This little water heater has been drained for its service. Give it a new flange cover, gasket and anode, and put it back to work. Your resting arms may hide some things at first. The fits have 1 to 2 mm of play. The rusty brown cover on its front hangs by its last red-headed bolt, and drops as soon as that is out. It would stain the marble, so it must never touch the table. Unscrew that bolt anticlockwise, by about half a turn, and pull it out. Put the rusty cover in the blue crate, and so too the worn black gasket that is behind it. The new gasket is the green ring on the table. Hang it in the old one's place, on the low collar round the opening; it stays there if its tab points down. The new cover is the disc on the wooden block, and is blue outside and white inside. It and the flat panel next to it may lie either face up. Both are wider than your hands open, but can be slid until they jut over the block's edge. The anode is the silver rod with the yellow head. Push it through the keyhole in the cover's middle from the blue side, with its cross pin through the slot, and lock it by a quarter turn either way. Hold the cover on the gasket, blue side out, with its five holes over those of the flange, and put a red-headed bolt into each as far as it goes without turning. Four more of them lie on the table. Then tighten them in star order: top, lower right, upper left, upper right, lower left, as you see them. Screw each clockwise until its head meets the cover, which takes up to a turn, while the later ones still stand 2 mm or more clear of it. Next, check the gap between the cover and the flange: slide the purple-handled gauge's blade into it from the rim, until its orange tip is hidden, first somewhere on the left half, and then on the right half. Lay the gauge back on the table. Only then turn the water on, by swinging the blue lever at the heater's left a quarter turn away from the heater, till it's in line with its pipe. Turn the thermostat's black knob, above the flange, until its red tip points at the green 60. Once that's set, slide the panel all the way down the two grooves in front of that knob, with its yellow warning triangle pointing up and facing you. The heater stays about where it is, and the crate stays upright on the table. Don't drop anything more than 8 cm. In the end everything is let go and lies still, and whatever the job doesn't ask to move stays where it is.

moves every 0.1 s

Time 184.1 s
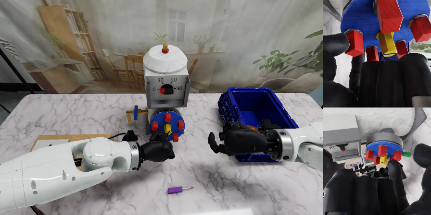C547 R547611322472574561595532505029e617550234 L499630327495565576600499507016e404565255

L503491505501514535490
L503492506500514535490
L503493506500514535490
L502494505500512532490e536476529
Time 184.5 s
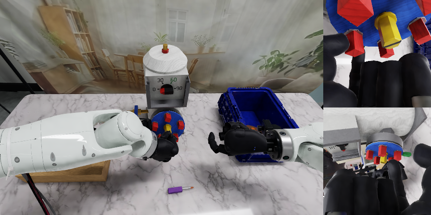C547 R547611322472574561595532505029e617550234 L498630328477560577586550488016e413553268

L501495505500511530490e539476525
L500496503499508522490
L499497502499506516490
L498499500500503507517
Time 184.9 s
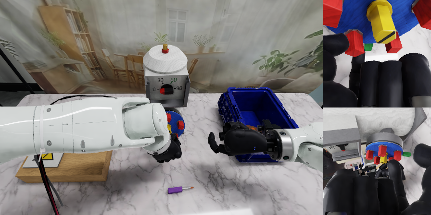C547 R547611322472574561595532505029e617550234 L498629328468554578567571478016e424547274

L499499498500500500517
L498499492499497493511
L496500487499495489500e476503491
L494503487500490477500e460515479
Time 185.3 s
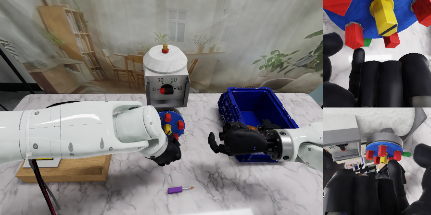C547 R547611322472574561595532505029e617550234 L498629325472558577577561482026e418549271

L494503489502486467500
L492508492501482461500
L496511495501482458500
L497511498502482458500
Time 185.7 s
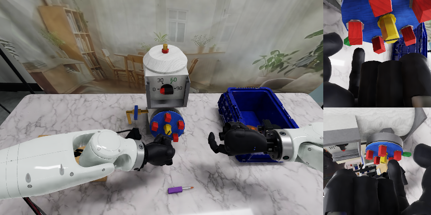C547 R547611322472574561595532505029e617550234 L499629323492565576600507505026e402562256

L499511498502482458500
L500508498501483461500
L501506499501485463500
L503499500502490471500
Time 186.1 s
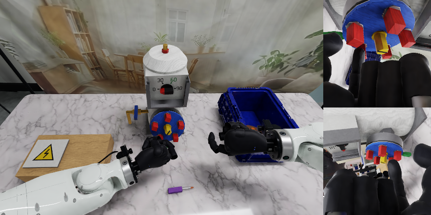C547 R547611322472574561595532505029e617550234 L500629324512560579584451524026e403575245

L502496500502493480500
L501496502502496490500
Le503506495
hold
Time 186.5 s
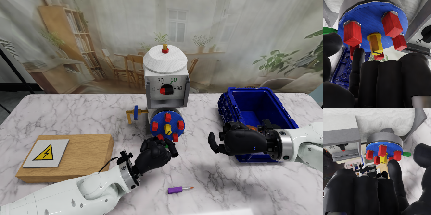C547 R547611322472574561595532505029e617550234 L501628324516557581576440527026e406579242

hold
hold
hold
L499502506
L498504512
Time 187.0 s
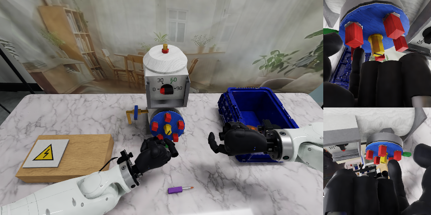C547 R547611322472574561595532505029e617550234 L501629325516557580576440527026e407580242

L498503513
L499501511
L500499506500499500490
L500498503500499500490
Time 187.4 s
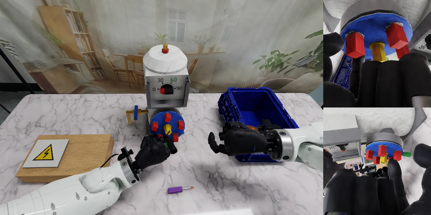C547 R547611322472574561595532505029e617550234 L500630328516557580576441528022e409580244

L500496501501501500479
L499496502501501501483
L499495502501503507488
L499492503501505512488
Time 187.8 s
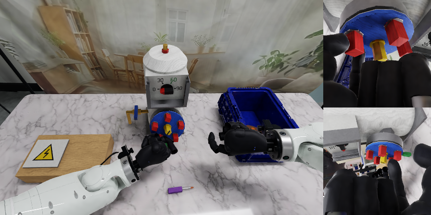C547 R547611322472574561595532505029e617550234 L501630328515558580579444526016e408579244

L499491503500508521488
L500490504500511528490
L500491504500511529490
L500493504500511529490
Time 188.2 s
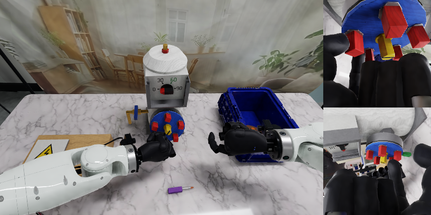C547 R547611322472574561595532505029e617550234 L500630328501564576598484513016e403568252

L500494503500509523490
L500495503501506517490
L500495503501506515490
L501495503500506515490
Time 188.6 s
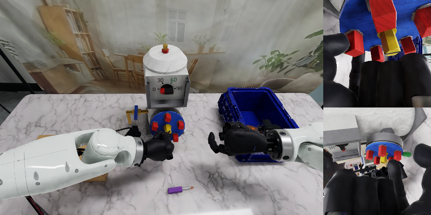C547 R547611322472574561595532505029e617550234 L499630328490564576599512502016e404562258

L501495503500506515490
L501495503500506515490e510491512
L501495503500506515490e511491512
L501496503500505514490
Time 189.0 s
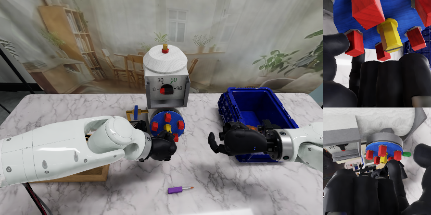C547 R547611322472574561595532505029e617550234 L499630328482563576594534494016e408558263

L499497503500505515490
L500500500500500500490
L500500500500500500490
L498500499500501503490
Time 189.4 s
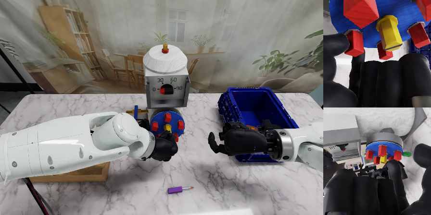C547 R547611322472574561595532505029e617550234 L499630328480562576591540492016e410557265

hold
hold
hold
R486510486499505506500 L500499499500500500520
R471520471497511511500 L500499498500500500520
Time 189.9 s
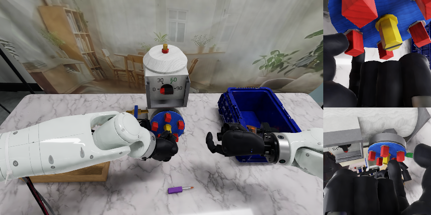C547 R544613320472572563593537499029e617552232 L499630328480561576591541491022e410556265

R458527458493518516500 L502494490500501500512
R452524459491524519500 L502490483
R451521461487526518500 L488483480500501509500
R452518465484526517500 L472479479501501518500
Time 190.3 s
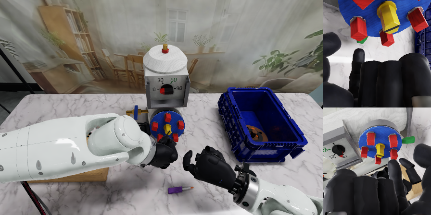C547 R527622307478574563573555460029e615560226 L495626321474560576586550490029e407553264

R458515470482525515500 L456474488499501519500
R462516473479524513500 L444475494494500519500
R469518479477523510500 L437475501493498516500
R472519482475521509500e474533495 L439475502493498512500
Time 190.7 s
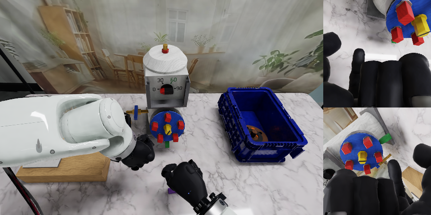C547 R513630298486589544543545422029e607573226 L473617317460559570571568484029e400541263

R480521489473520507500e475529497 L437477502493498509500e477455488
R486524493472519506500 L438478502492497506500e478456484
R493527496473516504500 L437478503493497503500
R498532497472513502500 L437479504494496500500
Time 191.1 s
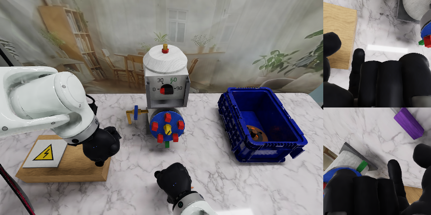C547 R508642293486599506517508402029e598582226 L449610316454565561567570476029e390527256

R503523500484507500500 L436480503494495497500
R503511502497501499500 L437480503494495495500
R502508499 L436480502496494491500
R500504498 L436481501497493488500
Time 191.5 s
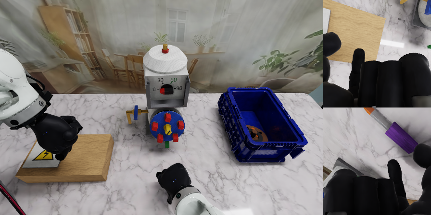C547 R509646294487599498514500401029e595584227 L427603316458573554574562474029e382522244

R500502499 L438483499498493484500
L442484498500494480500
R500501498 L461488497500496483500
R500501498 L480492498501498488500
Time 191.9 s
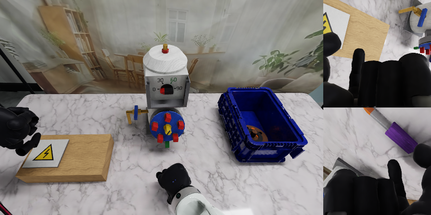C547 R509646294487599498514500401029e595584227 L406596314476583550589539477029e376524232

L495496498501500494500
L496500499
hold
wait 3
R501512499
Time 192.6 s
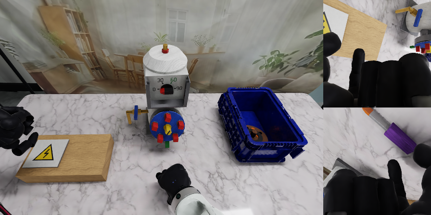C547 R509647293487599498514500401029e595584227 L405596314479583551590537478029e376525231

R501523498
R501520498
R500511500
R499503502500500501469
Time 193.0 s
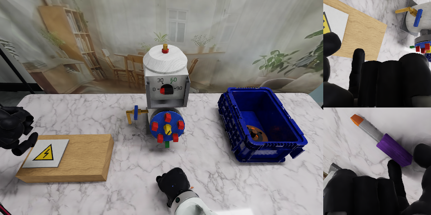C547 R509653293487599498515500401021e594585226 L405596314479583551590537478029e376525231

R500502501500500500469
R500500501501500500491
R500499501501500500491
R497488503501500501491
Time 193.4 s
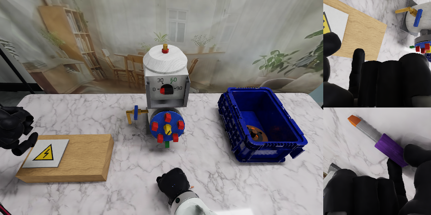C547 R509653293486599498515500401013e593585227 L405596314479583551590537478029e376525231

R495476505501500502491
R485461513500500498491
R477453519497500494491
R459460529496500494491
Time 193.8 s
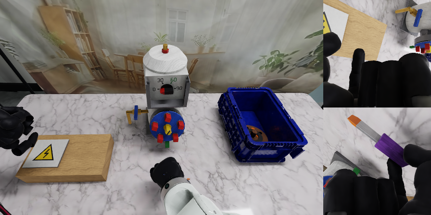C547 R502640297492599493514494401013e587585235 L405596314479583551590537478029e376525231

R451476537495501492491
R451489540494501491491
R453494541494502491491
R457498542494503491491
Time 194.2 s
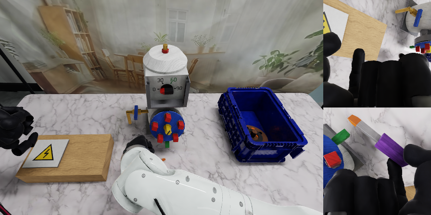C547 R481635311505599483512483402013e561584252 L405596314479583551590537478029e376525231

R457499543494502491491
R465500544494502491491
R471499544494503491491
R492495539493502490491
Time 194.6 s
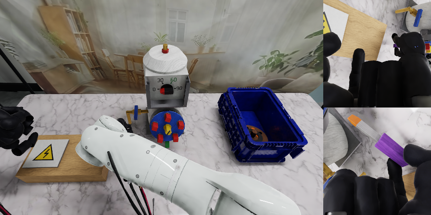C547 R466635327517595474509472404013e533573261 L405596314479583551590537478029e376525231

R509491532492501489491
R516493520495501493491
R511495506
R506499500
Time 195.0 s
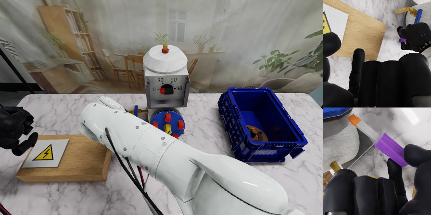C547 R470633333524592468506466406013e526565264 L405596314479583551590537478029e376525231

hold
hold
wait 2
R500500501
R500499501499502501491
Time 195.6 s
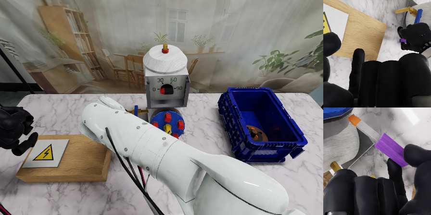C547 R470633333524592468505465406013e526565264 L405596314479583551590537478029e376525231

R499499502
R499498503500502500491
R502497502
R504497502
